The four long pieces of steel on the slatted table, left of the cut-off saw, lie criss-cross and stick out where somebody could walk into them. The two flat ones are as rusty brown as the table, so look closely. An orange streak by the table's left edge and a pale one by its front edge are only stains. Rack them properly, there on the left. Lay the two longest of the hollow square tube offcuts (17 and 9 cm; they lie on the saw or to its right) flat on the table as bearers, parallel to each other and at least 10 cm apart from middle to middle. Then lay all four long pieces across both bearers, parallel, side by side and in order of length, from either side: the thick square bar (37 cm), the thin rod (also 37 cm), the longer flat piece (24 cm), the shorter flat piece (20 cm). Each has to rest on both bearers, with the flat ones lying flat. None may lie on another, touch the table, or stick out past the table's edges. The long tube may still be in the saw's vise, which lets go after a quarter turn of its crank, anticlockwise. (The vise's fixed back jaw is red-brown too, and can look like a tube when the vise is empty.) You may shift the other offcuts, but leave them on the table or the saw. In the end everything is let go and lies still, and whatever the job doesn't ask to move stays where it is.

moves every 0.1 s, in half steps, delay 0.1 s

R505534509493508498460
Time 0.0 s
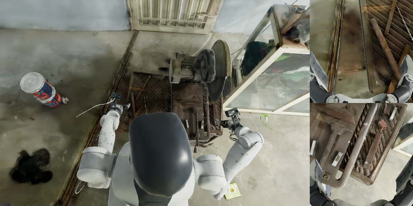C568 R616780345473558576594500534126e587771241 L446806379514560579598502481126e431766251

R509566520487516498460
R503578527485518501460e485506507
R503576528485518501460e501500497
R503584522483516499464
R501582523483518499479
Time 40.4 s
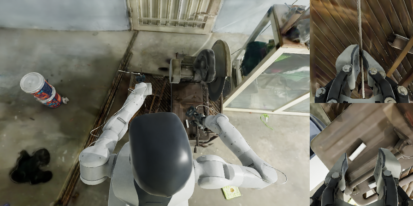C568 R566799345454581537562499579045e630731253 L485821403496594533599500512003e450748314

hold
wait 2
L525500468500514500498
L551500437500528500498
L564506415500534500498
L563506416502534499498
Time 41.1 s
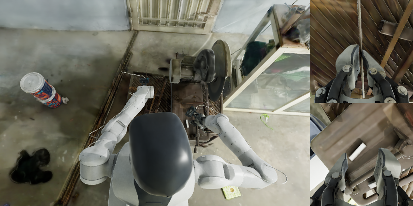C568 R566799345454581537562499579045e630731253 L492820396500594534600500500003e447751310

L563504418502534499498
L563506416500536500498
L544524441500524500498
L522542465501512502498
L504540482
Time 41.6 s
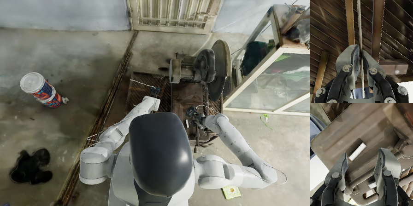C568 R566799345454581537562499579045e630731253 L506822379509593535597500474003e444758302

L501532489
L499518496
L500508494
L501504496
L501504496
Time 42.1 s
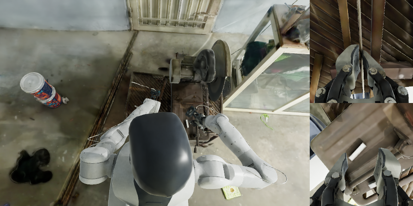C568 R566799345454581537562499579045e630731253 L506827378509593534596501473003e445758301

L499504496
L499504496
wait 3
L500500500500500500514
L500500500500500500508
hold
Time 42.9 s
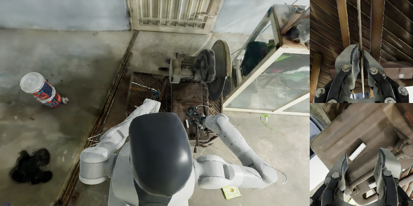C568 R566799345454581537562499579045e630731253 L506827377509594534596501473008e445758300

hold
hold
hold
L493474498
L487446494500504500500
L451460480500516500500
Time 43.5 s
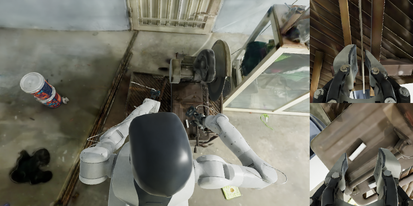C568 R566799345454581537562499579045e630731253 L505823376509594533596501472011e440758299

L417486467498528501500
L394506455495530504500
L397504456497530503500
L402508459496528501500e395478470
L407514461497524503500e404472473
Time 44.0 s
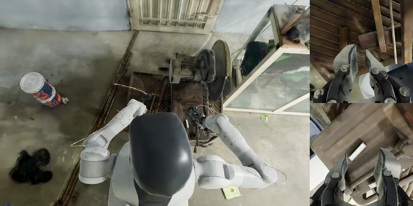C568 R566799345454581537562499579045e630731253 L485822367516595528586500449011e420758294

L412522464499522504500
L420528461499522503500
L450520477498512501500
L481506494
hold
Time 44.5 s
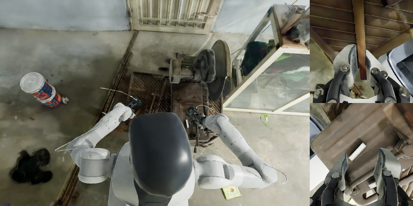C568 R566799345454581537562499579045e630731253 L467826360519595524577501436011e404753287

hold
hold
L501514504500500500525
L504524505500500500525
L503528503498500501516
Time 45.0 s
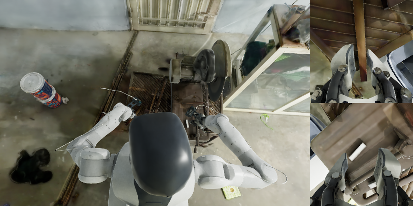C568 R566799345454581537562499579045e630731253 L467828361519595524577500436026e404753287

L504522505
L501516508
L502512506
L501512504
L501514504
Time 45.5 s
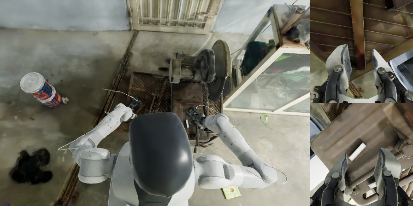C568 R566799345454581537562499579045e630731253 L468833361519595523577500436035e406754288

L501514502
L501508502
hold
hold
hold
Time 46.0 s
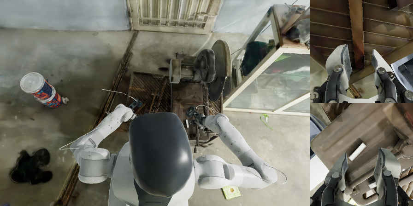C568 R566799345454581537562499579045e630731253 L468835361519595523577500436035e407754288

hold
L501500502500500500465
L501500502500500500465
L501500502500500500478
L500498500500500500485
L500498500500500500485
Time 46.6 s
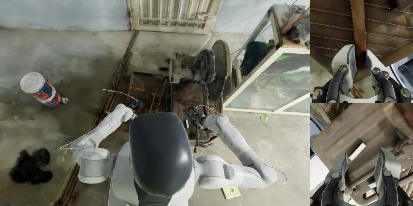C568 R566799345454581537562499579045e630731253 L468835361519595523577500436016e407754288

L500500500500500500485
L500468500
L500436500
L514424516504496499490
L525426532506490498490
L553456550506482498490
L573482568505474496490
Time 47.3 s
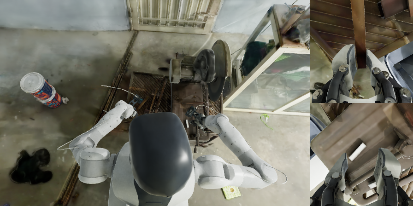C568 R566799345454581537562499579045e630731253 L471822365517595525580501440016e408753291

L584496569503472497490
L580498568504472499490
L580498568503472497490e589492559
L578498571503470497490e593482558
L554514554502480499490
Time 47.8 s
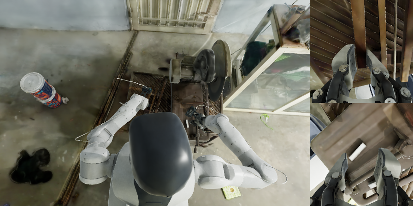C568 R566799345454581537562499579045e630731253 L491821382512594532593500463016e429755303

L534530533502490499490
L508536512499494503490
L501528502
L499512503
hold
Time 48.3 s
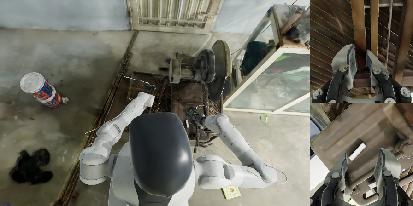C568 R566799345454581537562499579045e630731253 L497827388510594533596501470016e440754308

hold
hold
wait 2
L501500502502500499514
L500500500502500499508
L499500498500500500505
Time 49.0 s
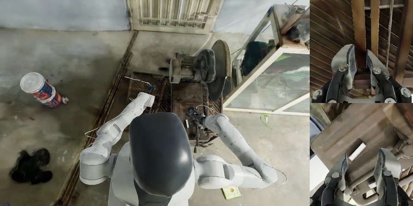C568 R566799345454581537562499579045e630731253 L498826388510593534595501470024e440754308

L497504497
L497504497
L497502499
L495474497
L492446496
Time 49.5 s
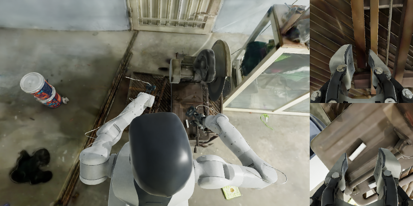C568 R566799345454581537562499579045e630731253 L497826388510594534596501470024e439754307

L461438485508500497500
L430444473513500496500
L410458456513500496500
L413458455515502493500
L413456455515500493500
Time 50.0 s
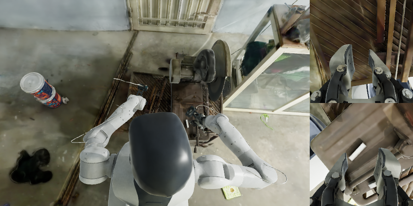C568 R566799345454581537562499579045e630731253 L482813381512590541596501471024e421755299

L413456455513500496500
L451474472508500497500
L487490492
L504496499
hold
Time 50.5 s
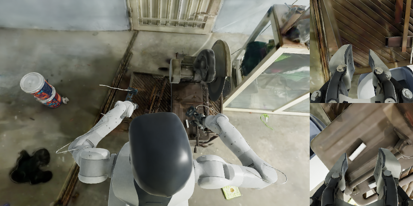C568 R566799345454581537562499579045e630731253 L469807375514587547596501471024e408754290

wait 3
L533512523494500502500
L566524546489502504500
L587522558487502504500
L581524559487502504500
L581526559487502504500
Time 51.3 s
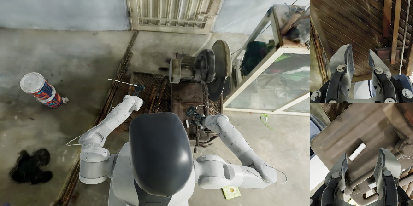C568 R566799345454581537562499579045e630731253 L484812384513591539595500470024e422754301

L578528556487500506500
L568532547493500504500
L557538538
L527528518
L508508506
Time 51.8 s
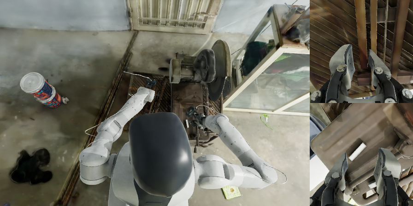C568 R566799345454581537562499579045e630731253 L499820394511594533595500470024e442750312

L497498505
L501496504
L501496502
L501496502
hold
hold
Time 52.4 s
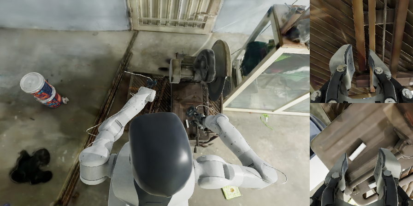C568 R566799345454581537562499579045e630731253 L499820394510594533595500470024e444749313

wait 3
L499510504
L499518504
L501522504
L501518504
L501512502
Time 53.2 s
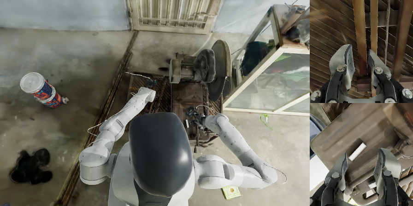C568 R566799345454581537562499579045e630731253 L499823395510594533595501469024e445749313

L501510502
L503514501
L502516499
L502510499
L502504499
